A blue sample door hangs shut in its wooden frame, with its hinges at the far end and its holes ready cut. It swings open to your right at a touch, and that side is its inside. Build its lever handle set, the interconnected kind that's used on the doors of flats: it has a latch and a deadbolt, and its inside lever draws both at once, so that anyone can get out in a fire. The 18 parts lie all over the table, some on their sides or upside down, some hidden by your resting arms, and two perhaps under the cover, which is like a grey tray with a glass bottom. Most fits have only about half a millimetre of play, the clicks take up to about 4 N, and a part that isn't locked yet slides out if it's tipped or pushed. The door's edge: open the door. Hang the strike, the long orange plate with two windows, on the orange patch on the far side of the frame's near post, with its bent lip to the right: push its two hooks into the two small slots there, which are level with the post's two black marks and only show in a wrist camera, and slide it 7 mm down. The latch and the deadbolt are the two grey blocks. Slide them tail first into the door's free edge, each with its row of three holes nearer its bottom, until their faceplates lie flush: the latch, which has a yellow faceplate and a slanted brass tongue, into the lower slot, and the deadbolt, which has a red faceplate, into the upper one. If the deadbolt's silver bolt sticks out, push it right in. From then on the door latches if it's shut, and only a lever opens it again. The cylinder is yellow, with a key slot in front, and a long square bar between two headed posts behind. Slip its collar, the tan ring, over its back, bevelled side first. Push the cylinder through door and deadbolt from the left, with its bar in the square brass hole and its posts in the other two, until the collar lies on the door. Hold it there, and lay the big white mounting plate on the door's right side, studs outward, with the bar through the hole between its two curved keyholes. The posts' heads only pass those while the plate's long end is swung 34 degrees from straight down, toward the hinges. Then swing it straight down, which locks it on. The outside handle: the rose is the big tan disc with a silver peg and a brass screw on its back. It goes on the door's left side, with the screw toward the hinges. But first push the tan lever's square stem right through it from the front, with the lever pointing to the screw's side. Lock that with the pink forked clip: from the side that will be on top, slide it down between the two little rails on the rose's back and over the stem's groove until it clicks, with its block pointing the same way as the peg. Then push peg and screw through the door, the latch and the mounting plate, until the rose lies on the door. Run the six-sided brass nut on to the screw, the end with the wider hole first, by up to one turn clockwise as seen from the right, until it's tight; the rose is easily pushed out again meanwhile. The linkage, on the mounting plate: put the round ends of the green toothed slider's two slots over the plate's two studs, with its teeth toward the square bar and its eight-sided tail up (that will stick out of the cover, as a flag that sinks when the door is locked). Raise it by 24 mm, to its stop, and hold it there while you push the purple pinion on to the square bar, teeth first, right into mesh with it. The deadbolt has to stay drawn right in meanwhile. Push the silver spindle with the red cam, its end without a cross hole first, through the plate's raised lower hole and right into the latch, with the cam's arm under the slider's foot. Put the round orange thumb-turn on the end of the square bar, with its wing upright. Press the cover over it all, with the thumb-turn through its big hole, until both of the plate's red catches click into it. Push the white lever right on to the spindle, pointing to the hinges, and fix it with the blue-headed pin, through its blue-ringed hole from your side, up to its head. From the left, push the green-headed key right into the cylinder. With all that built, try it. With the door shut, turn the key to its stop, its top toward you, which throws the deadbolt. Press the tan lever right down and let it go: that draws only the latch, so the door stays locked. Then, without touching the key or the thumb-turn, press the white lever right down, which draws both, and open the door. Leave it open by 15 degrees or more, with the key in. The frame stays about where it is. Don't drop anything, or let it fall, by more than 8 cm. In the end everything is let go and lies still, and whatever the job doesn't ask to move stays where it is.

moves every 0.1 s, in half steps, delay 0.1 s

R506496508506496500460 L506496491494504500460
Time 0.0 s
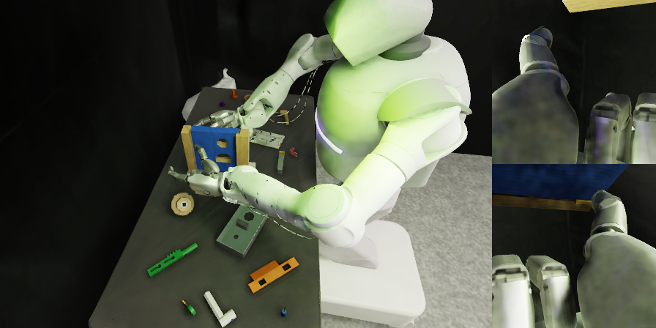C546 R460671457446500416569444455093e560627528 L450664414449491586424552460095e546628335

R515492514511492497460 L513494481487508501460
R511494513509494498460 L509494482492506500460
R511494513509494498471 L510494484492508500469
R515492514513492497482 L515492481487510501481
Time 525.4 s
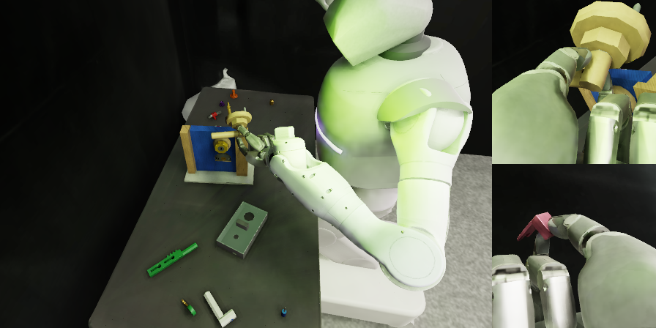C546 R466552527445477419570435471007e589584550 L493635416449467580502592540017e578631314

R502480509
R503478511
R503474513
R500484508
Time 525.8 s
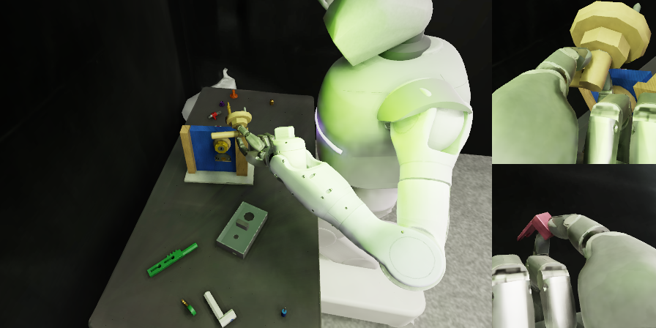C546 R467547530445477419570435471007e588583549 L493635416449467580502592540017e578631314

R500496500
hold
hold
hold
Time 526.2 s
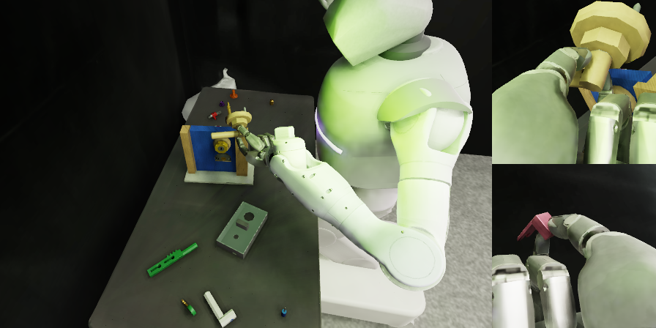C546 R467546530446477419570435472007e588583549 L493635416449467580502592540017e578631314

hold
R499510496
R499520489
R497526487
R498516493
R498516493
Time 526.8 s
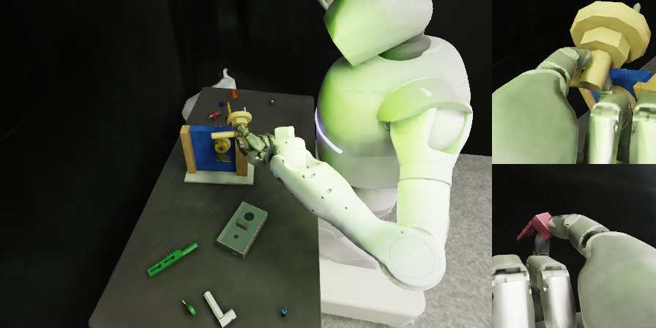C546 R467550528446476419570435472007e589584549 L493635416449467580502592540017e578631314

R499522489
R499526489
R497526489
R497526487
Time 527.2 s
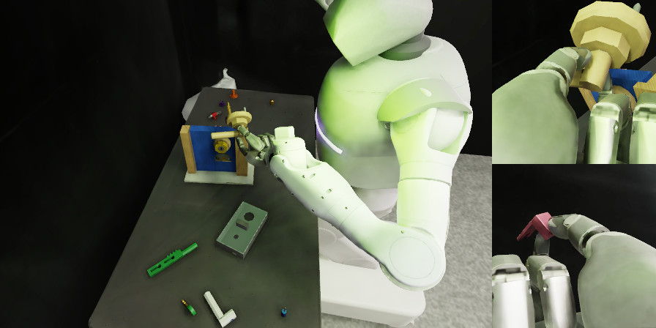C546 R466554525446476419570435472007e589585550 L493635416449467580502592540017e578631314

R498520491
R498520491
R499524489
R497526487
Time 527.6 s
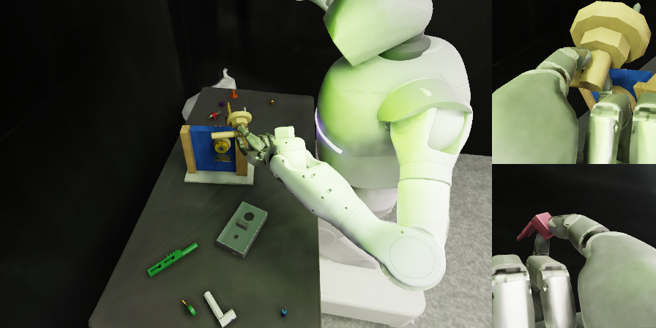C546 R466558523446476419570435472007e590586550 L493635416449467580502592540017e578631314

R497526487
R497526487
R499524489
R499524489
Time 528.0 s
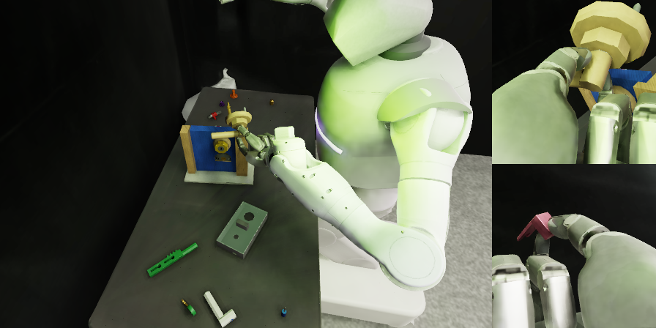C546 R466563520446476419570435472007e591587550 L493635416449467580502592540017e578631314

R497526489
R497526487
R499526487
R499526487
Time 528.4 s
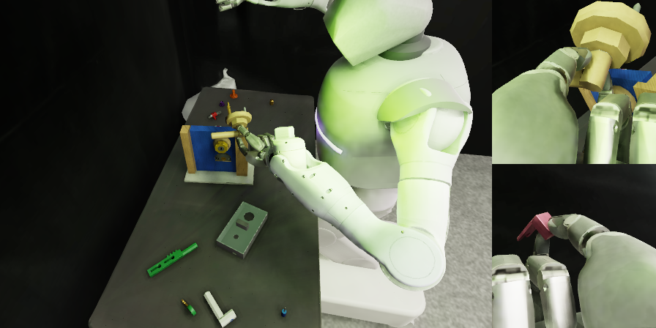C546 R465569517446476419570435472007e591588550 L493635416449467580502592540017e578631314

R497524489
R497524489
R497524487
R497524487
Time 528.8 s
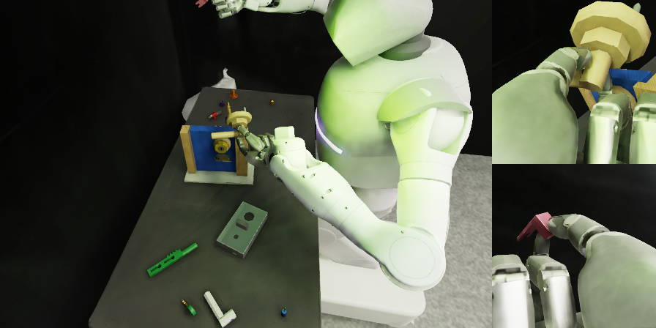C546 R465574515446476419570435472007e591588551 L493635416449467580502592540017e578631314

R497526487
R497526487
R499524487
R499524487
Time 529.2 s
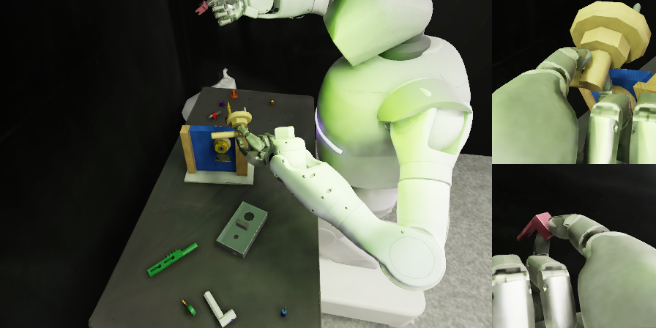C546 R464578513446476419570435472007e590589551 L493635416449467580502592540017e578631314

R497524487
R497526487
R498526485
R498526485
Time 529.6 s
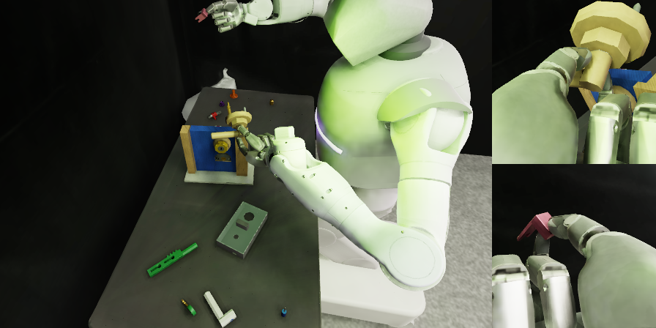C546 R464584510446476420570435472007e590589550 L493635416449467580502592540017e578631314

R497524487
R497524487
R497524487
R499526487
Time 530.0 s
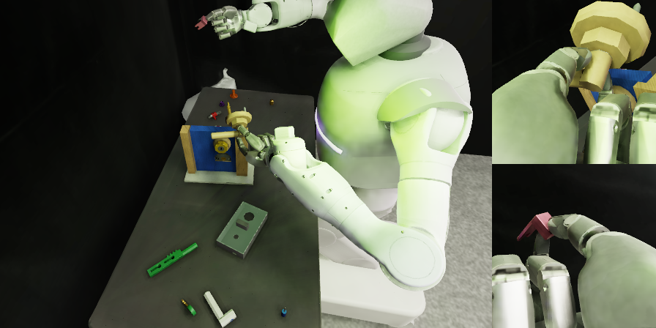C546 R463589507446476420570435472007e588590550 L493635416449467580502592540017e578631314

R500526485
R498526485
R497522487
R493514488
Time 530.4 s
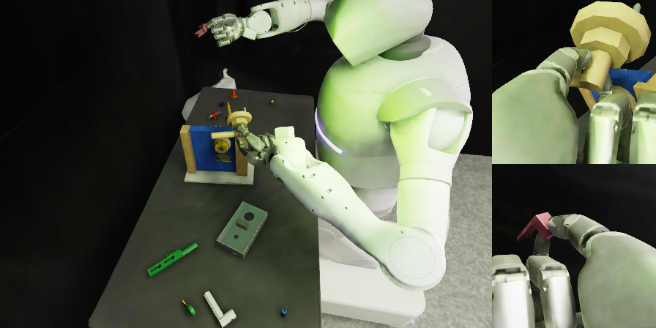C546 R463594504446476419570435472007e587590550 L493635416449467580502592540017e578631314

R490508485
R491492494
R495478505
R496470509
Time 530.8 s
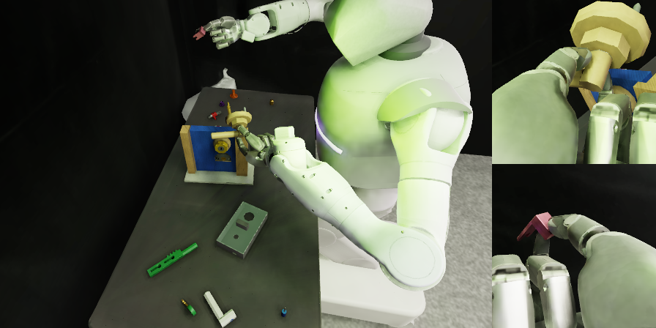C546 R461594503446477419570435472007e585589549 L493635416449467580502592540017e578631314

R496472507
R496472507
R497476505
R497474505
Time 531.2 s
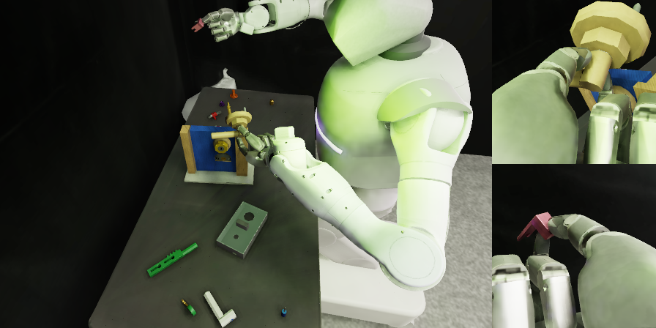C546 R461589504445477419570435471007e585589549 L493635416449467580502592540017e578631314

R496472507
R496472507
R496472507
R495472505
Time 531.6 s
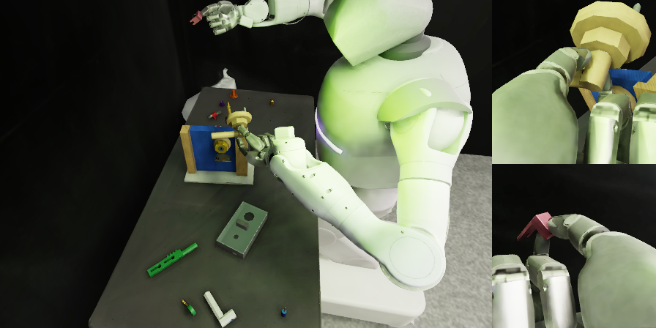C546 R460583506445477420570435471007e585588549 L493635416449467580502592540017e578631314

R497474505e496506499
R497476505e496506499
R496480509
R496472507
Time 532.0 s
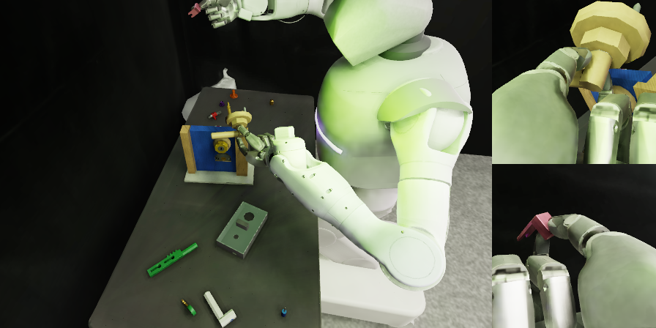C546 R459578508445477419570435472007e584588549 L493635416449467580502592540017e578631314

R496472507
R496472507
R497474505
R497474505
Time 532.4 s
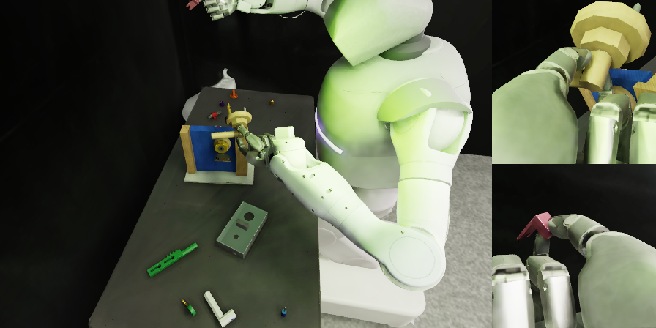C546 R458572509445477420570435471007e584587549 L493635416449467580502592540017e578631314

R497474505
R497472505
R496472507
R496472507
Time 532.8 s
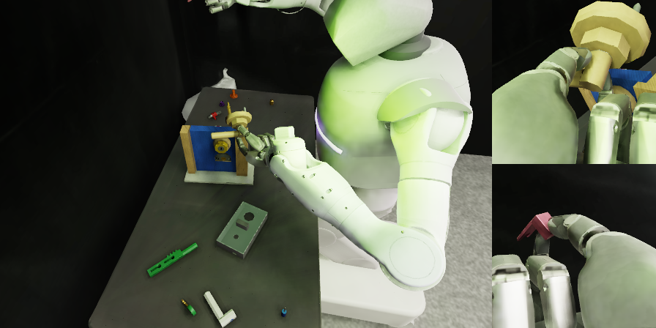C546 R457568511445477420570435471007e583585548 L493635416449467580502592540017e578631314

R497474505
R497474505
R497474505
R497472505
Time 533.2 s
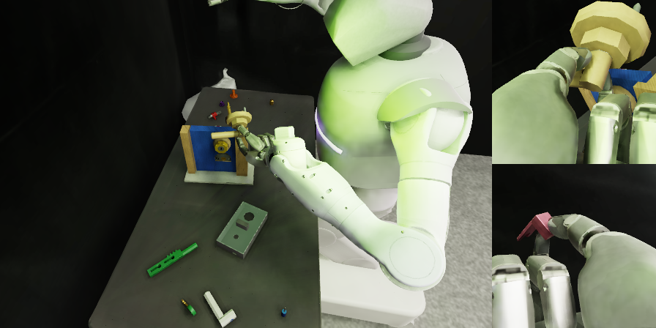C546 R456561512445477420570435471007e581584548 L493635416449467580502592540017e578631314

R495472505
R494472507
R497474505
R497474505
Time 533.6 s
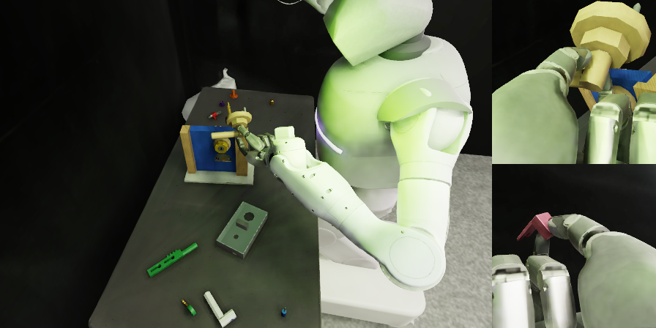C546 R455556514445477420570435471007e579582547 L493635416449467580502592540017e578631314

R497474505
R497472505
R497472505
R497472505
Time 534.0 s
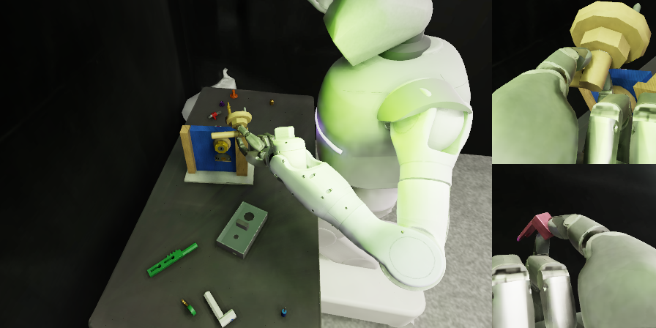C546 R454550516445477420570435471007e578580546 L493635416449467580502592540017e578631314

R497474505
R497474505
R497474505
R497472505
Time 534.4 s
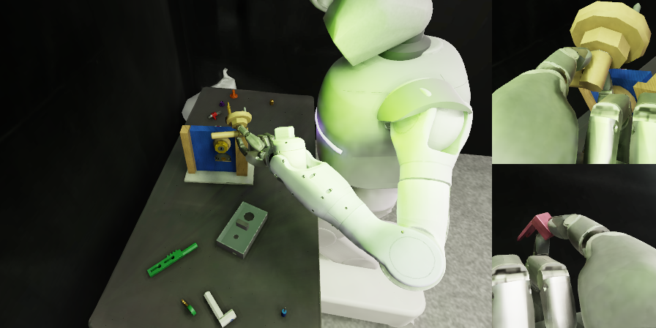C546 R454545517445477420570435471007e576578544 L493635416449467580502592540017e578631314

R496472507
R496472507
R497474505
R497474503
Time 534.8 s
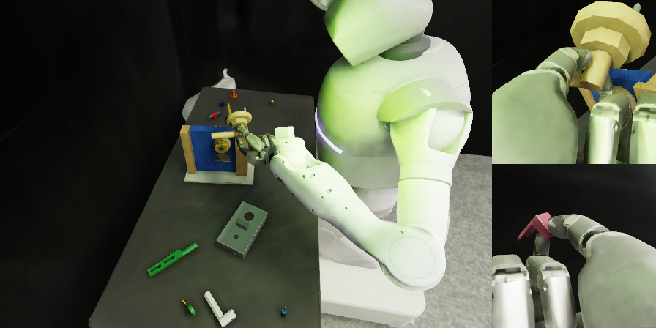C546 R453539519445477420570435471007e574575543 L493635416449467580502592540017e578631314

R497474505
R497472505e493472488
R497472505e493470486
R497470505
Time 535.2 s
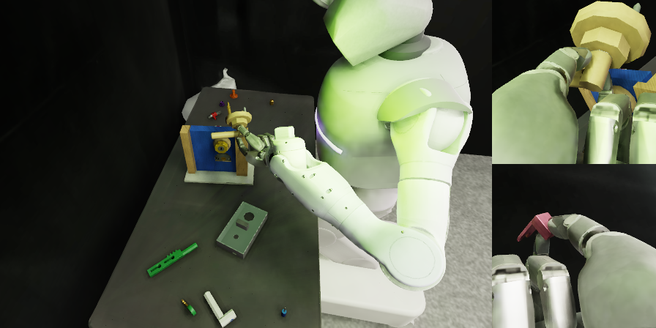C546 R452534521445477420570434472007e572572541 L493635416449467580502592540017e578631314

R497480503
R497478503
R497474505
R497472505
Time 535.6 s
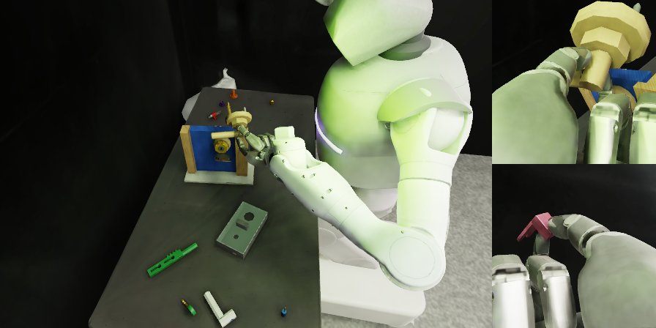C546 R451529522445477420570435471007e570569538 L493635416449467580502592540017e578631314

R498484501e497478487
R499494498e502484492
hold
hold
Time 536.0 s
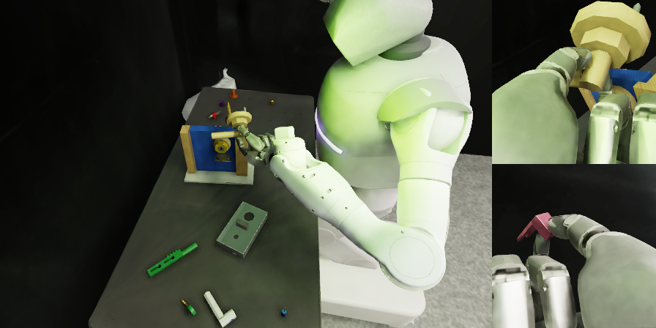C546 R451526523446476420570435472007e570566536 L493635416449467580502592540017e578632314

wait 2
R503508490 L496500501499498502490
R507516483 L490498499498496506490
R507516483500498500496 L488498499498496508490
R507516483 L490498499498496508490
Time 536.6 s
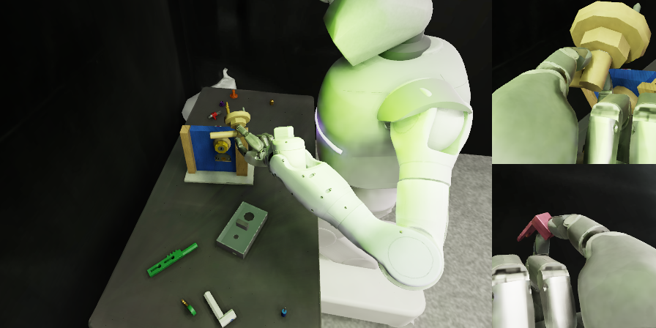C546 R451528520446477419570435472007e571567538 L492635416449466579499592539017e578632314

R507518481 L492496500498496506490
R507518483e517494507 L489496501498496506490
R507516483500498500496e515492504 L489498501498496508490
R507514481 L490498499500496508490
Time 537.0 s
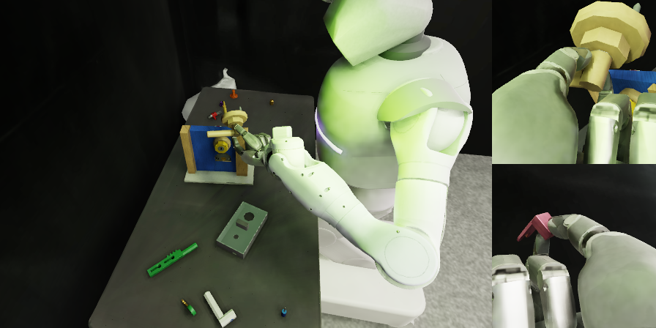C546 R453532516447477418570435473007e574567539 L490634416448465578494592537017e577633315

R507518481 L490498499500496508490
R507518481 L490498499498496508490
R506514485502500501496 L492496500498498506490
R506514485 L492496500498498506490
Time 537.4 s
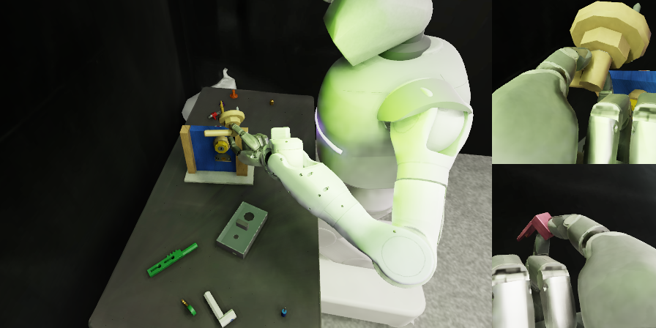C546 R454536511448477418571435473007e576568541 L488634416448463577487592536017e576634316

R507516483500498500496 L489498501498496508490
R507518481 L489498501498496508490
R505518481 L490496499500496508490
R505518483501500498496 L490496499500496508490
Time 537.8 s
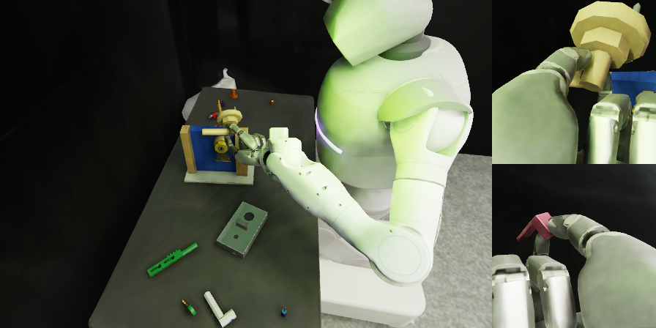C546 R455539507449477417571435474007e577569542 L485633416448461576482592535017e576635318

R507518483 L489498501498496508490
R507518481500498500496 L489498501498496508490
R507516483 L490496499498498508490
R505516483 L490496499498498508490
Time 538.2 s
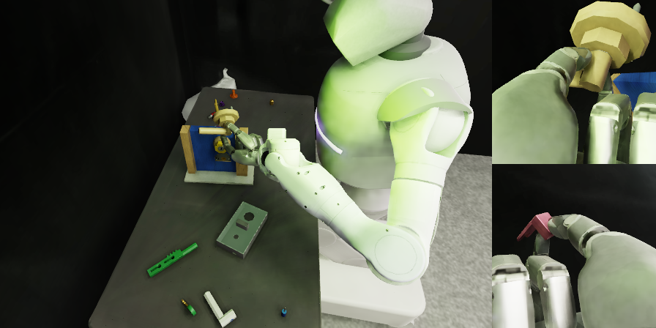C546 R457543503450478417571434474007e578570543 L483633416448459575476591533017e575637319

R505516483 L490496499498496508490
R507518481502498499496 L490498499500496508490
R507520481 L489498501500496508490
R505518481 L489496501498496508490
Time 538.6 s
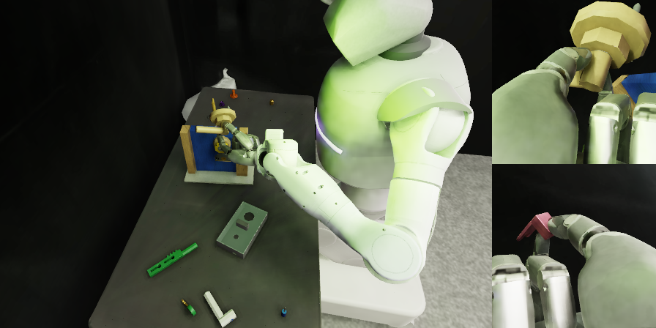C546 R458546499450479416571434475007e579571544 L481632416449457574470590532017e574637320

R505518483 L490496499498496508490
R507518481 L490498499498496508490
R507518483 L492498500498496506490
R505518483500498500496 L490496499498496508490
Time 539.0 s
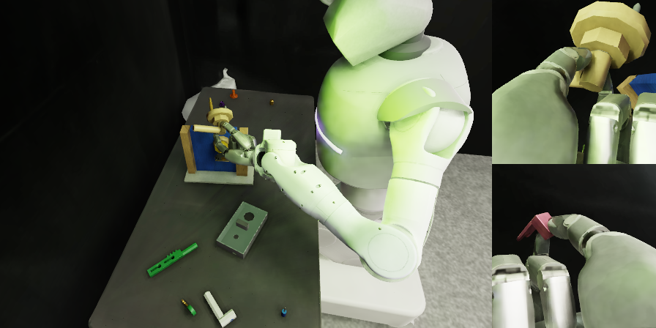C546 R459550494450479416571434475007e580572544 L479632416449455574464589529017e573639321

R505518483 L489496501498496508490
R507518481 L489496501500496508490
R507518481500498500496 L490496499498496508490
R505518481 L490496499498498508490
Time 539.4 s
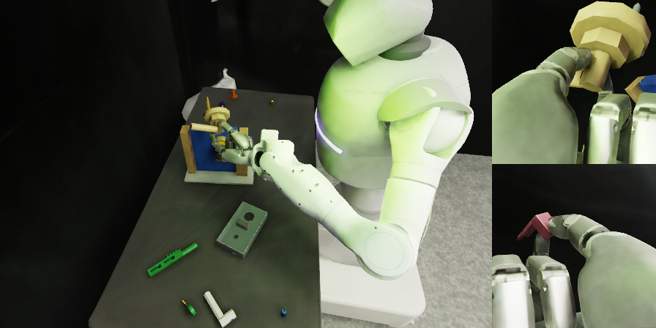C546 R461554490452479415571434476007e580573545 L477631416450453573458587527017e572640323

R505518481 L490498499498496508490
R507518481 L489498501498496508490
R507518483502500499496 L489498501498496508490
R504518485 L490496499500496508490
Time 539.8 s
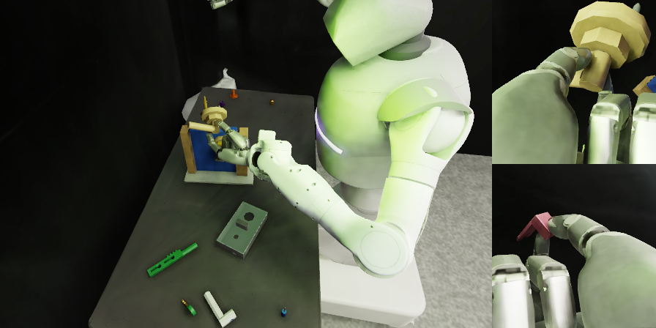C546 R462558486452480414571434476007e580574545 L475631416450452572453585525017e571640324

R505518483500498500496 L490496499500496508490
R505518481 L490496499498498508490
R508518479 L490496499498498508490
R507518481 L489496501498496508490
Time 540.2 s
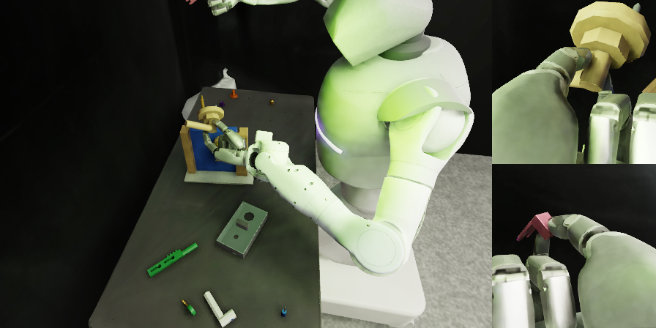C546 R463561482453480414572434476007e580575545 L472630415452449571448582523017e570641325

R505518481501498498496 L489496501498496508490
R505518481 L490496499498496508490
R505516483 L492498500500496508490
R505518483 L492498500500496506490
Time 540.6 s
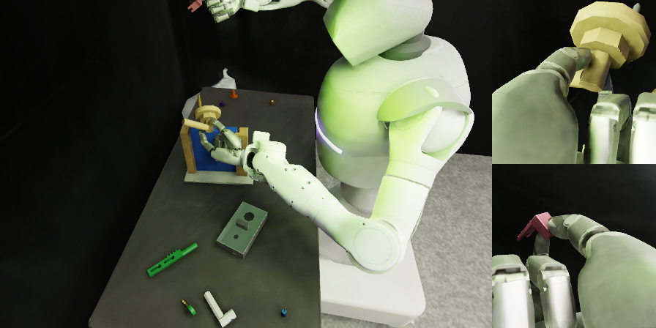C546 R465565478454481413571434477007e580575545 L470630415452448571443579520017e569642327

R508518479500498500496 L492498500498498506490
R508518479 L492496500498498506490
R505518481 L492496500498496506490
R505520481 L491496502498496508490
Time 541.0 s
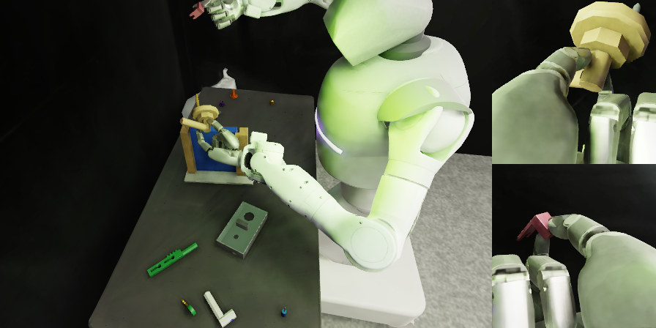C546 R466568473455481413572434477007e579575545 L469629415453446570439577518017e568643328

R506520479500498500496 L491498502498496508490
R506518479 L492498500498498506490
R507516481 L492498500498498506490
R507518483501498498496 L494496500
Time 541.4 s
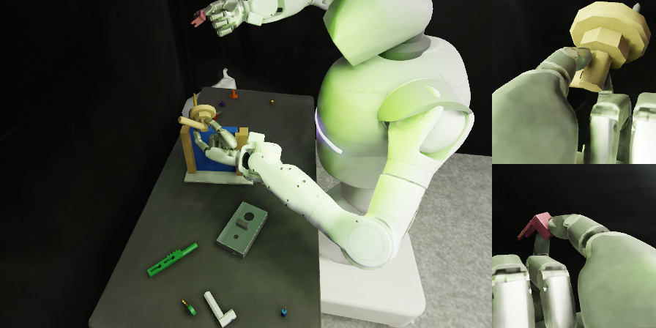C546 R467572469456481412572434478007e578576544 L467629415454445570435574516017e567643329

R505518481 L496496501499498504490
R506518479 L494498498499498504490
R506518479e492512500 L494500500501498504490
R505520481502498501496e492512500 L496498501500498506490e501508511
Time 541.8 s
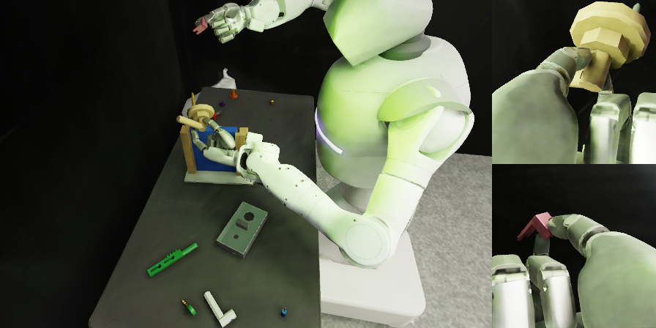C546 R469575465456482412572434478007e577576544 L466629415455445570433573515017e566643330

R507520481 L496498501
R508518479 L496500501499498504490
R505516483 L496498501
R505516483501498498496
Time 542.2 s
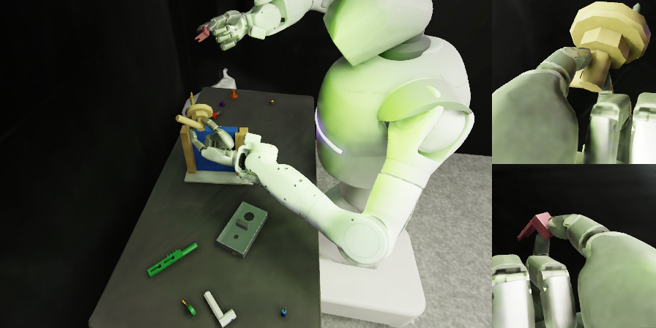C546 R470580461457482411572435478007e575577544 L465628415456443569430571513017e566645332

R505518481
R508520479
R508520479
R506518479
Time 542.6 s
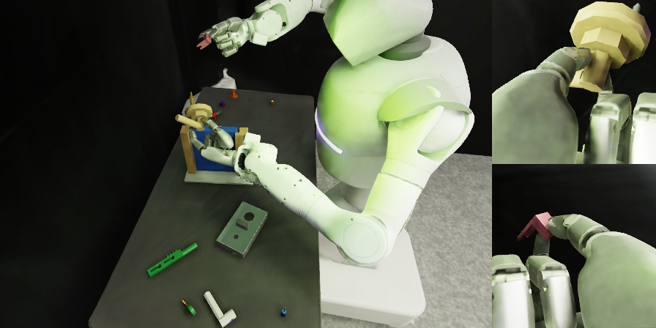C546 R471583456458483411572434479007e573577543 L464628415456443569430570513017e566645332

R506518479501498498496
R506520479
R505516483
R507516483
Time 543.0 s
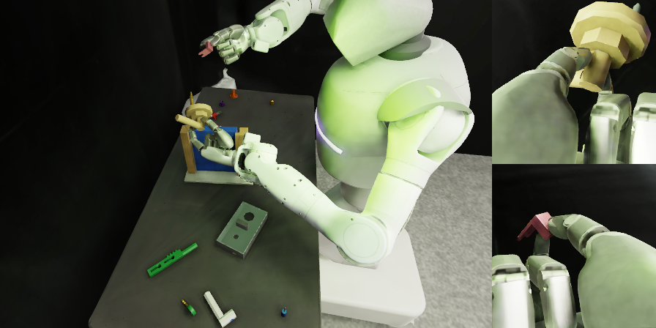C546 R473587452459483410572434479007e570578542 L464628415456443569430570513017e566645332

R507518481500498500496
R506520479
R506518479
R508518479
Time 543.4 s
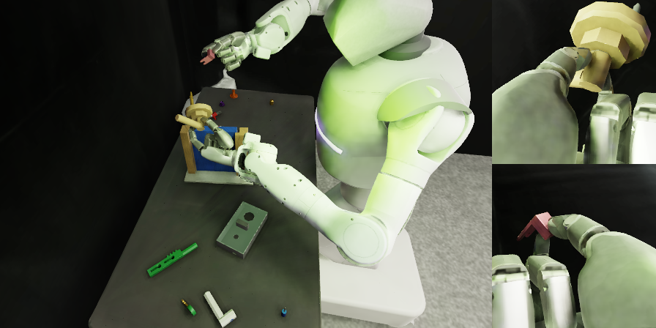C546 R474591448460483410572434480007e568578540 L464628415456443569430570513017e566645332

R508518479501498498496
R506520479
R505518481
R507516481502498501496
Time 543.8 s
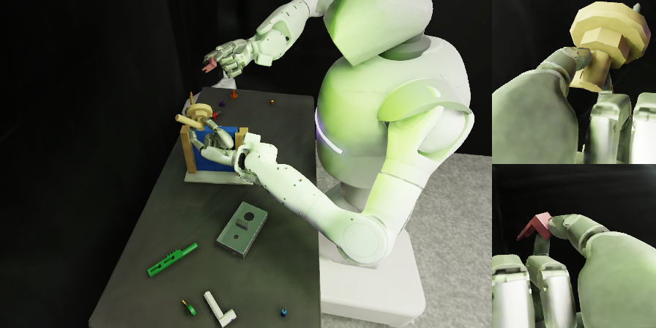C546 R475595444460484410572433480007e565579539 L464628415456443569430570513017e566645332

R507516481
R506518479e485516494
R506520479e485518494
R508520479
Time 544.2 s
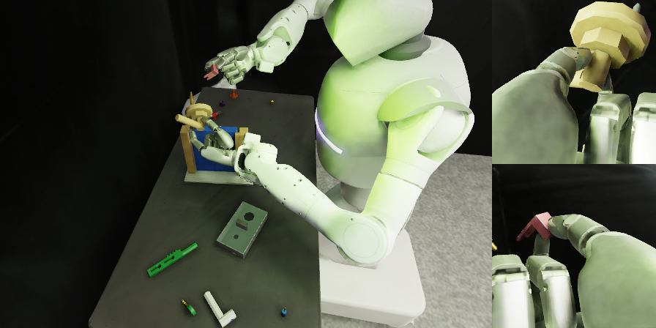C546 R476598440461484409572434480007e563580538 L464628415456443569430570513017e566645332

R508518479500498500496
R506518479
R505516483
R504516485501498498496
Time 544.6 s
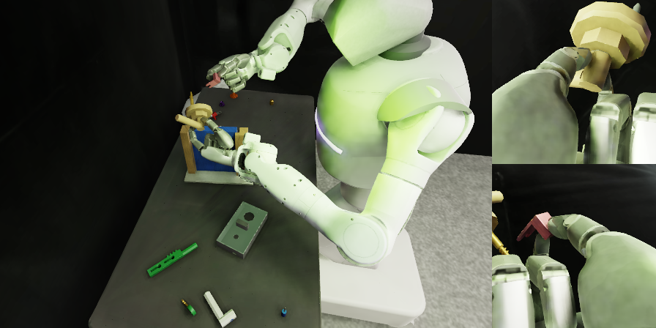C546 R478602435462484409573434481007e559582536 L464628415456443569430570513017e566645332

R504514485
R504514486e491520496
R504514486e492522498
R503514488
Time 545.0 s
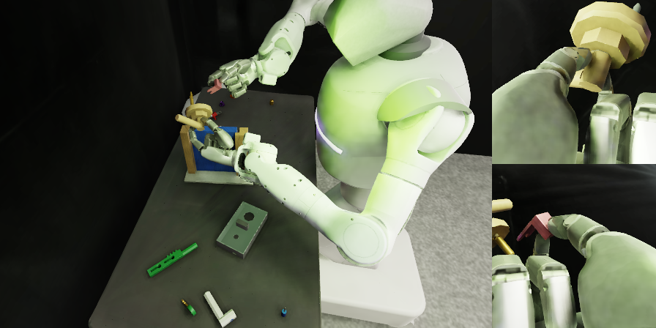C546 R479605432463485408572433482007e557585534 L464628415456443569430570513017e566645332

R503510488
R503508490
R502508492500498500496
R502508492
